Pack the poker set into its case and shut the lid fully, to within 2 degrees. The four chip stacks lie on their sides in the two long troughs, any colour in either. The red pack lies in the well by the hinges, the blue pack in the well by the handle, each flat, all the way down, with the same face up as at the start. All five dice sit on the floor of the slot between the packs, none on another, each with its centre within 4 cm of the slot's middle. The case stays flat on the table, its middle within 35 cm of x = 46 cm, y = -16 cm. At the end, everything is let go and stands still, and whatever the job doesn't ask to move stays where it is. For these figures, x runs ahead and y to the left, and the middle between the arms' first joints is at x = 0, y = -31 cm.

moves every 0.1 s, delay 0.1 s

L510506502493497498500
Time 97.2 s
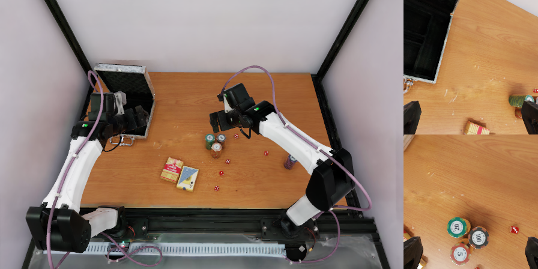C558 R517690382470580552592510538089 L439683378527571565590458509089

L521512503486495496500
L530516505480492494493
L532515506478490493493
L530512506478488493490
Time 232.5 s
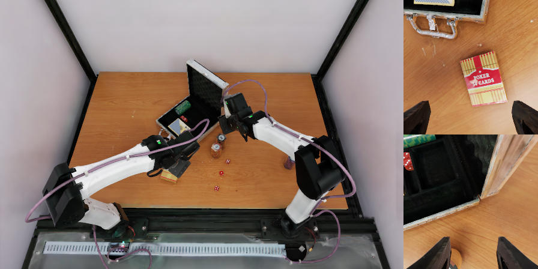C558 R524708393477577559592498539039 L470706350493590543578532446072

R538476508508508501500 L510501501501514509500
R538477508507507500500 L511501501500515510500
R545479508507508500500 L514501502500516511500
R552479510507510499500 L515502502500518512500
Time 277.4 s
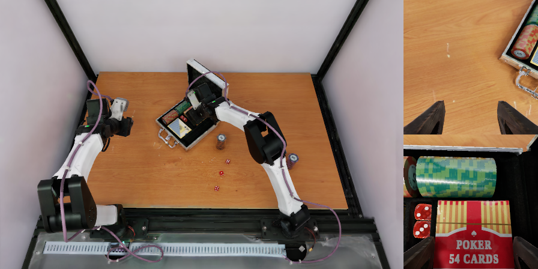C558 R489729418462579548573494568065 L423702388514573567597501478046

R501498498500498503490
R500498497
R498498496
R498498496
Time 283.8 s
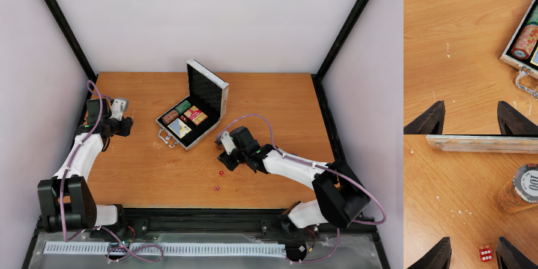C558 R519721360455579542569501572039 L423702388514573567597501478046

R508510507503499501500
R505506509504500502500
R505504509504500502500
R504504508503500502500
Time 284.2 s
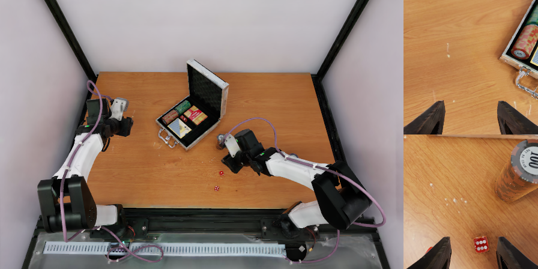C558 R522725359455579541569501573039 L423702388514573567597501478046

R504504508503500502500
R504505508503500502500
R503504507503500501500
R501502508503500501500
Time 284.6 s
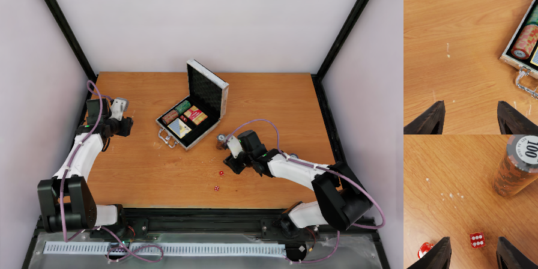C558 R524726359454579541568502573039 L423702388514573567597501478046

R499500509503501501500
R499500509503501501500
R499500509503501501500
R499500509503501501500
R499500509503501501500
R499501509503501501500
R499501508503501501500
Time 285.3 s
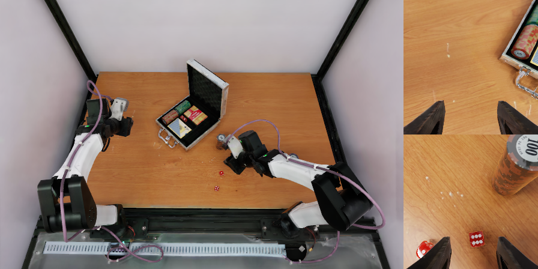C558 R524726359454579541568501574039 L423702388514573567597501478046

R499502507
R500503505
R500503505
R500503505
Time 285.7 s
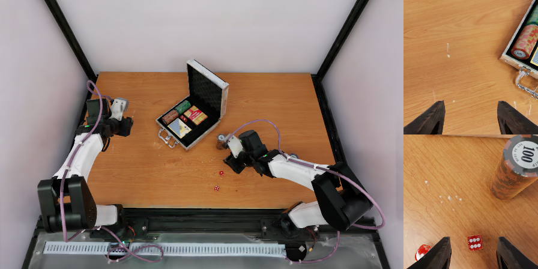C558 R524725360453577543568500574039 L423702388514573567597501478046

R500503505
R501503505
R501503505
R500503505
R500503504
R500503504
R500503504
R500503504
R500503504
R500503504
R500504504
R501504503
R501505502
R502505501
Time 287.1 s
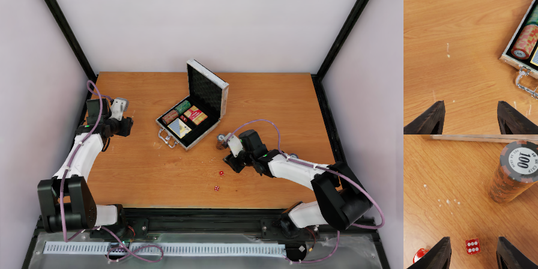C558 R524725361453576544568500574039 L423702388514573567597501478046

R501505500
R502505500
R500510499499493499500
R499515499499485499500
R499514498498486499500
R497514497499487499500
